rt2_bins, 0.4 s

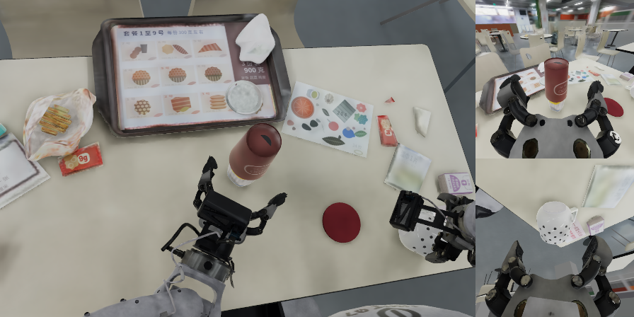R 222 -346 117, 4 -19 -98, 86 -49 13, 120. L 337 52 210, 86 -50 6, -50 -87 1, 120. Camera 181 200 838, 27 -20 -94, -10 -98 18

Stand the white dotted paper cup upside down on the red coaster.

0 128 126 117 127 125 130 0 128 128 128 128 128 128 0
